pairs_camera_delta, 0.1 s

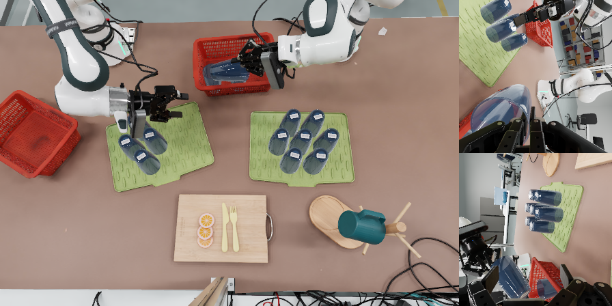R -141 -151 885, 91 -2 40, -35 49 80, 89. L 20 -299 895, -86 -4 52, -39 -60 -70, 8. Camera 1040, -3 -35 -93

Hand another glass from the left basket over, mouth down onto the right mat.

R: position x=+12 y=-8 z=-6 rotation rx=+2.2 ry=+9.9 rz=+0.3 grip=-1 | L: position x=+9 y=+25 z=-20 rotation rx=+5.1 ry=-12.3 rz=-3.1 grip=-7
